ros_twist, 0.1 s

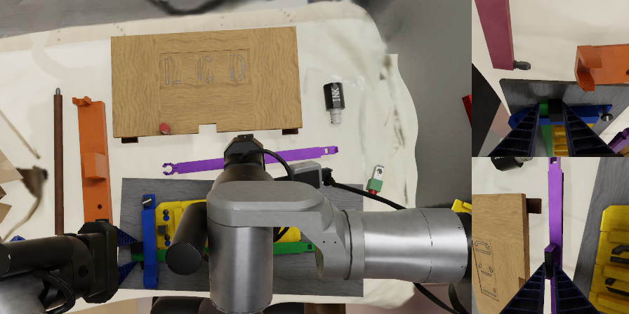R 364 -36 60, 39 -14 -91, -92 -13 -38, 14. L 210 161 6, 2 -30 -96, 100 6 0, 33. Camera 304 1 749, 10 -3 -100, 0 -100 3

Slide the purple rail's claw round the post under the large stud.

right_twist: {linear: {x: -0.001, y: 0.004, z: -0.035}, angular: {x: 0.00, y: 0.00, z: 0.00}}
right_gripper: {position: 0.000}
left_twist: {linear: {x: 0.000, y: 0.000, z: 0.000}, angular: {x: 0.00, y: 0.00, z: 0.00}}
left_gripper: {position: 0.000}
